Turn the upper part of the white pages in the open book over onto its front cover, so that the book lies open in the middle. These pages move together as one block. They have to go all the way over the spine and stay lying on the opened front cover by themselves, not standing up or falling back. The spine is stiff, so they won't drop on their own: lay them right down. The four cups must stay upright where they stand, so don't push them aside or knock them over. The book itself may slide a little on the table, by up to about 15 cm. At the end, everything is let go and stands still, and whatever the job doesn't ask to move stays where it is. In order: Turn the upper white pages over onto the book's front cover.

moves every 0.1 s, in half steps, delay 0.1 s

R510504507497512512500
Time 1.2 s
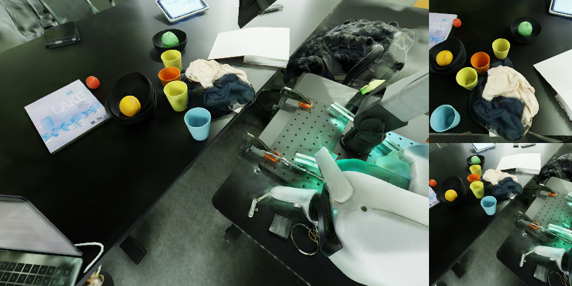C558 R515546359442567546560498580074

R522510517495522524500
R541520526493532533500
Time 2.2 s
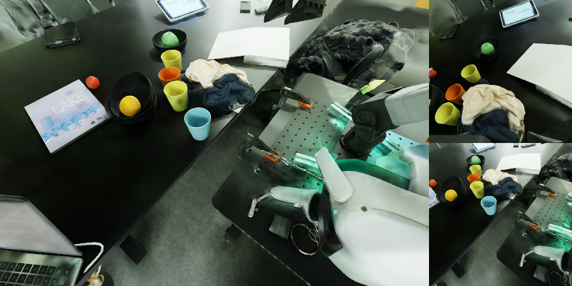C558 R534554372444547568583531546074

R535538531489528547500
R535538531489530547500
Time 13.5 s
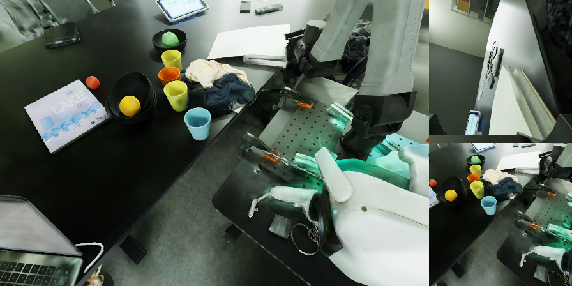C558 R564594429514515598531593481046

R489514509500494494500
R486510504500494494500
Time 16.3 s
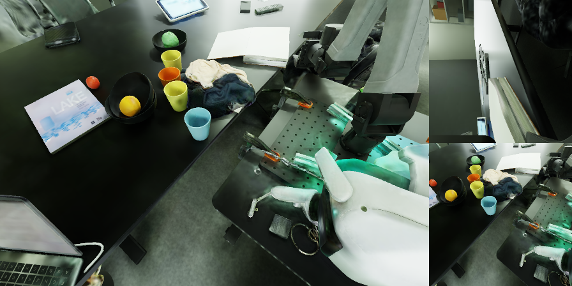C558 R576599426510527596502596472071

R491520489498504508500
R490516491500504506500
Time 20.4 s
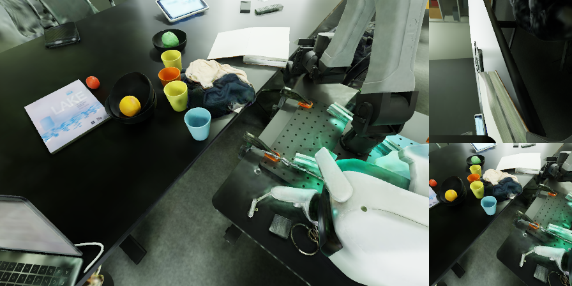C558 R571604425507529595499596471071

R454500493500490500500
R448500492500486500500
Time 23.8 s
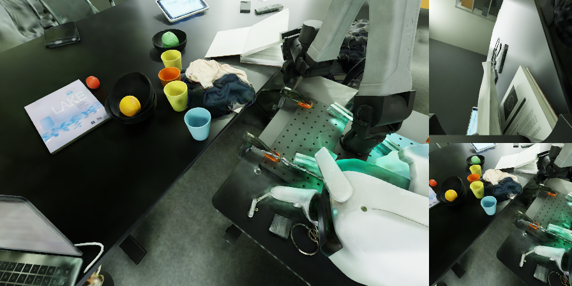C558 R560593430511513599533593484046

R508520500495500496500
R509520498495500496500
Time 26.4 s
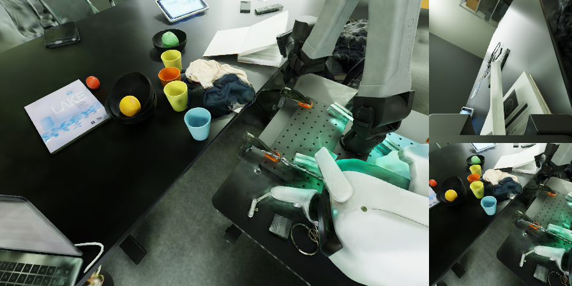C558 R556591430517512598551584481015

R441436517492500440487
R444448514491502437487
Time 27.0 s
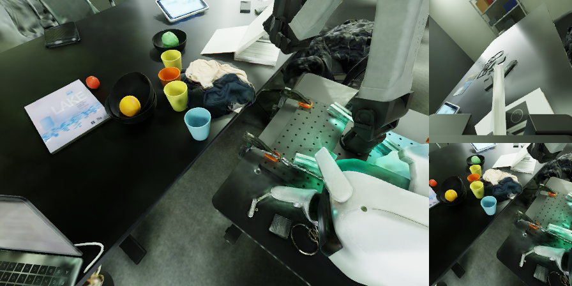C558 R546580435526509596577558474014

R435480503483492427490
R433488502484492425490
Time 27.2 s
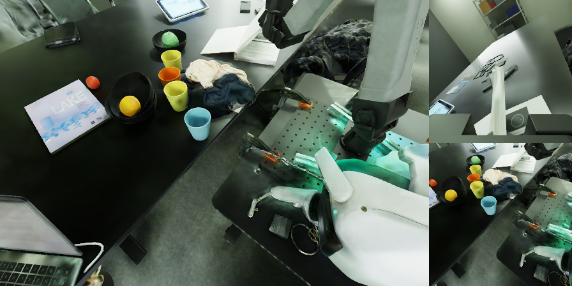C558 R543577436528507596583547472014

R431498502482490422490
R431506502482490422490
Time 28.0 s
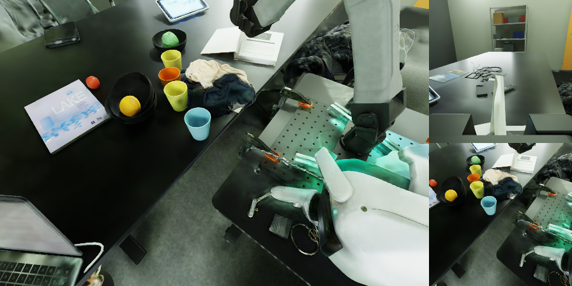C558 R527568442532496595595499468014

R420568496467488410490
R420576496468488408490
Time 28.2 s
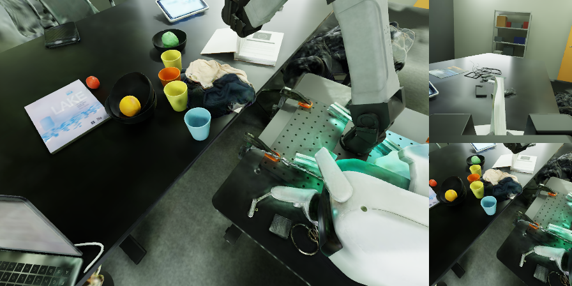C558 R522567443532494595594485468014

R413586499466488428540
R408596501466486449540
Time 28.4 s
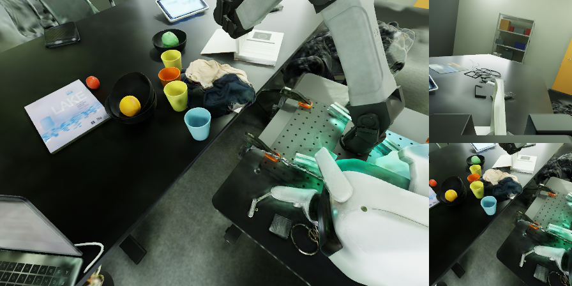C558 R517567445530492595591472469016

R410604502460484479540
R410598504460484508524
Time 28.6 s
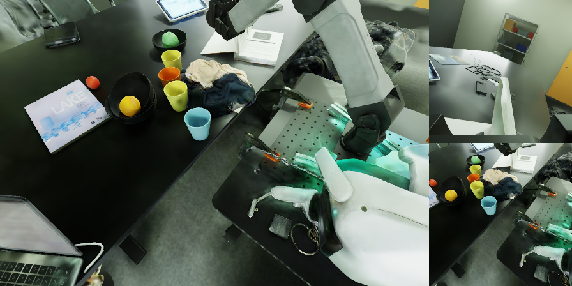C558 R512570446529495596587461472050

R405598507461482529500
R398608509462482541500
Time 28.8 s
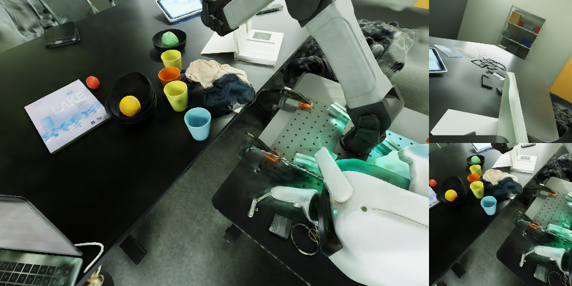C558 R507572448528502596589461475063

R418602502468484533500
R418618498466482534500
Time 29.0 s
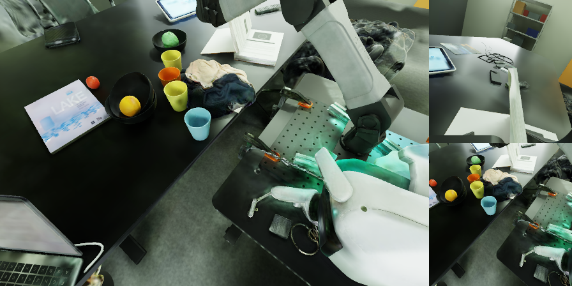C558 R502574450527509596592468478064

R414630497465480538500
R421622494468480533500
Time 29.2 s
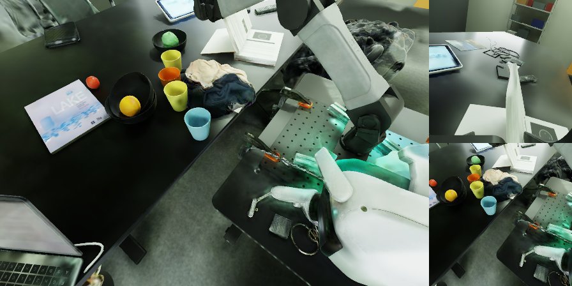C558 R499577452524515596595474480064

R428638488465480536500
R438646485462482539500
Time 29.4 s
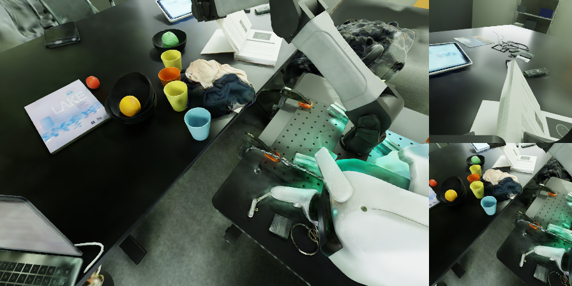C558 R494581453520522596597482484064

R446644487460484547500
R457644484459484551500
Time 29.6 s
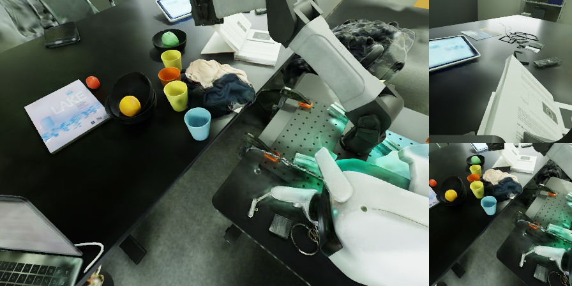C558 R490587453514528595599490488064

R474632482456486552500
R487616486458488555500
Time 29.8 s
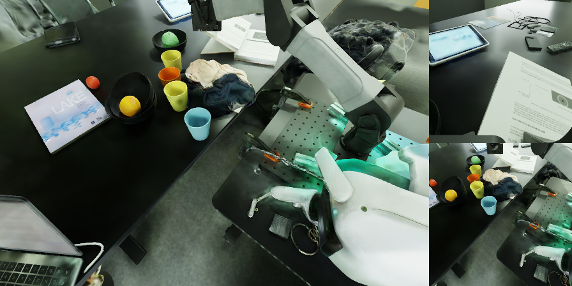C558 R486593452507537593600501492064

R498608485458490555500
R505600483458490555500
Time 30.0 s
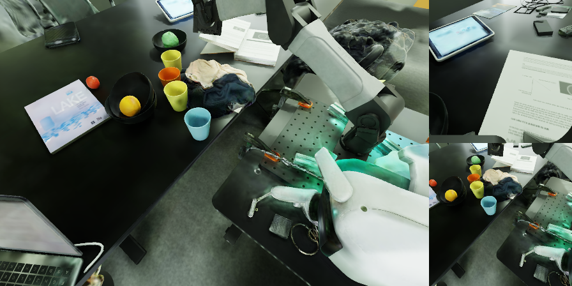C558 R485598452498544590599514495063

R492538485468494541505
R478494488475494528505
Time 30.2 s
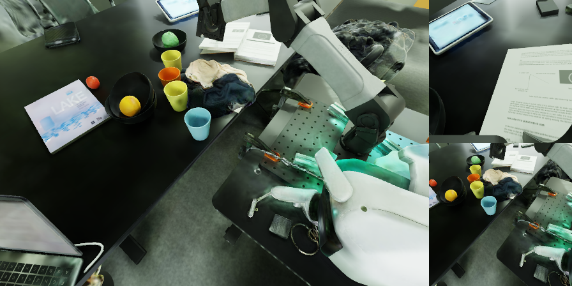C558 R486602452492550586597524494063

R480452476481496516510
R481410470487498509506
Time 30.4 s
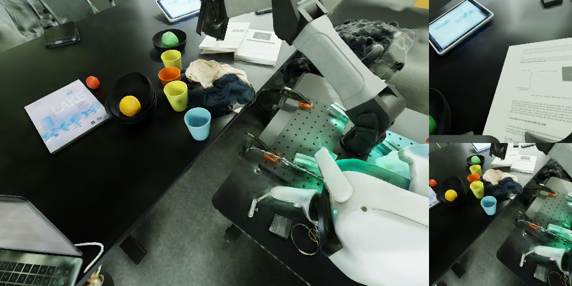C558 R486600452489554584595529494069

R488382455492498506500
R492342446498500508500
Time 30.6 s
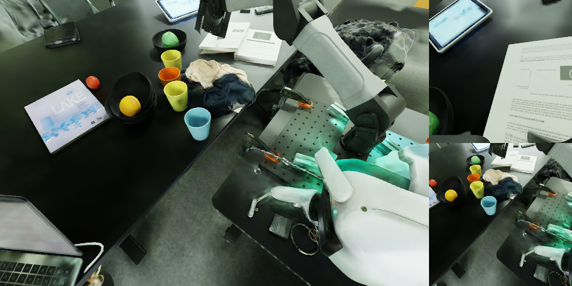C558 R487599450490558581596528492075

R487346459504498514500
R477374471508498515500
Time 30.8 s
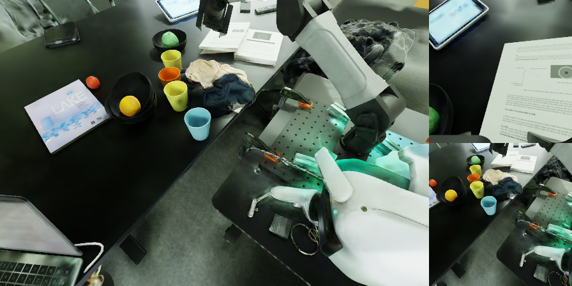C558 R488592447491561579596526491074

R474428482506498514500
R480480482500498508500
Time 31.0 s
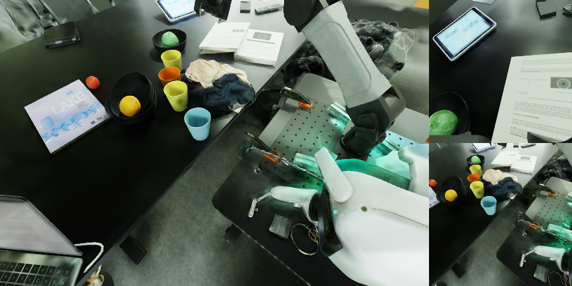C558 R487580447488557581595530492074

R482498483498498506500
R480496484498498506500
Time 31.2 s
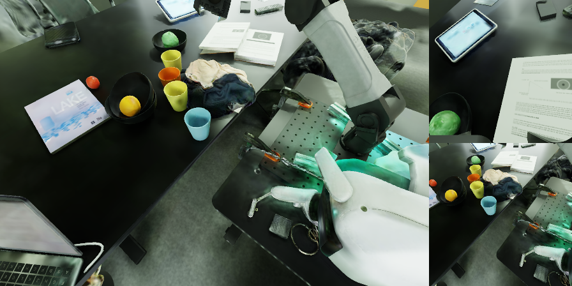C558 R487580446489557581595530492074

R480486488502498507500
R480474497504498507500
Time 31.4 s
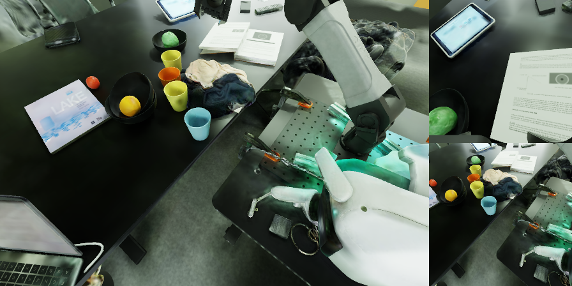C558 R487582445489559580595529492074

R489474501504500507500
R496472507507500506500
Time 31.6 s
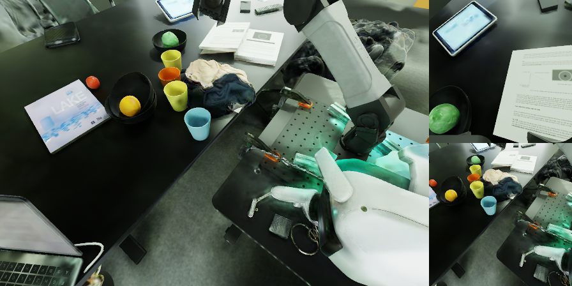C558 R486583444488559580595530492074

R500472508507500506500
R500474508505500504500
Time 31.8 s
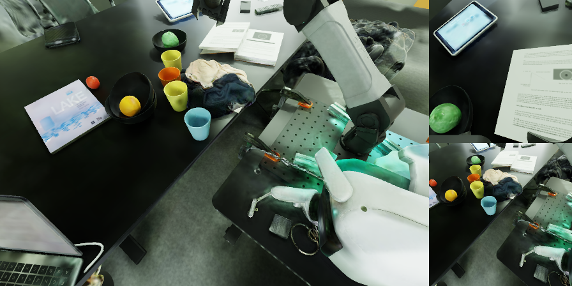C558 R485582444488559580595531492074

R500480508
R500492508
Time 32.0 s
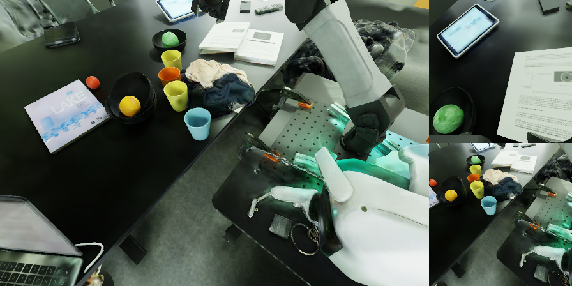C558 R485580444487558580595532492074

R500494508
R500494508
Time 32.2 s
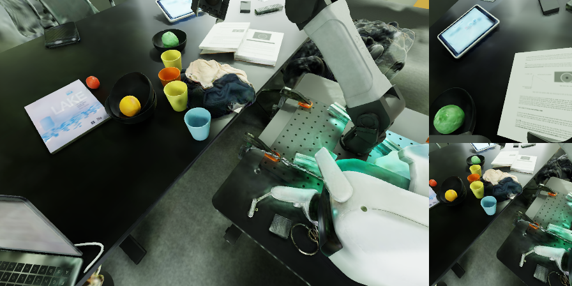C558 R485580444487558580594532493074

R500498506
R499508502
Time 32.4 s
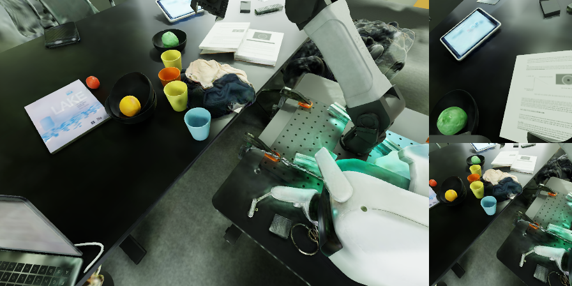C558 R485578444486557581594533493074

R502516499
R501518498
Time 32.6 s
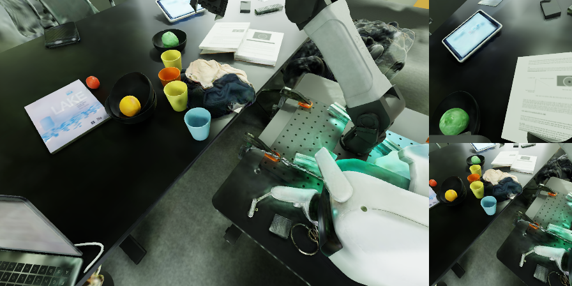C558 R484577445486556582594534493074

R502518499
R502516499
R502516499
R501516498
R501516498
R501516498
R502516499
R502514499
R502516499
R501514498
R501514498
R502514499
R502508499
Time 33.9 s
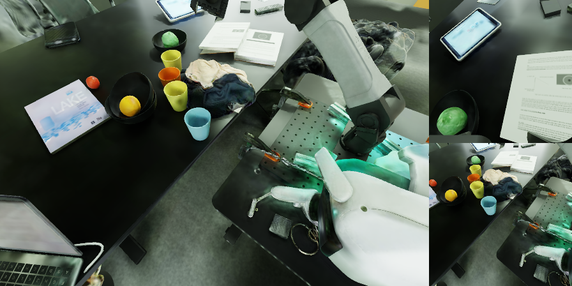C558 R484578444486557581594533493074

done
